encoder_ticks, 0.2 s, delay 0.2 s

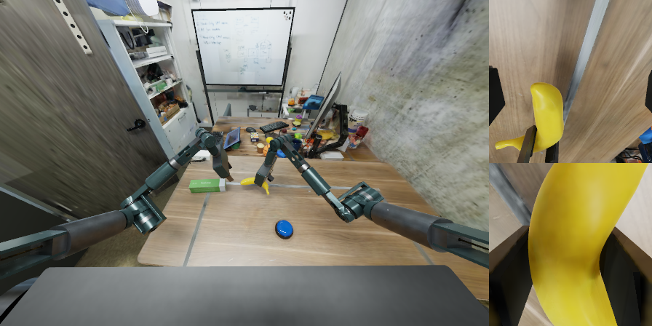R joints -45 93 57 -67 25 100 155, 582 -91 95, 7 11 -99, -86 52 0, 34. L joints -131 -96 136 -81 -34 95 -152, 601 82 155, 10 -32 -94, 99 16 5, 80. Torso joints 224. Base. Camera 106 0 721, 71 0 -70, 0 -100 -1
1538,3102,2699,1283,2336,3187,3806,34,557,959,3593,1126,1661,3127,323,80,224,0,0,2048

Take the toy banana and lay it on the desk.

1538,3102,2699,1283,2336,3187,3806,0,590,947,3632,1108,1630,3023,253,80,224,0,0,2048
